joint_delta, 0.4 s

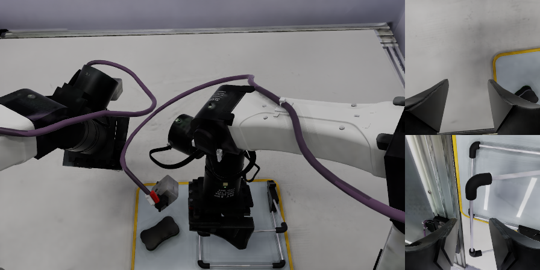R joints 55 103 78 -73 -20 -36, 117 -65 94, -36 8 -93, 93 3 -36, 40. L joints -31 78 55 -41 -11 -21, 258 174 107, 46 -6 -88, -13 -99 0, 52. Camera -115 -2 715, 58 -1 -82, -3 -100 -1

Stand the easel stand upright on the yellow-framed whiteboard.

R515444595379570526501 L500500500500500500499
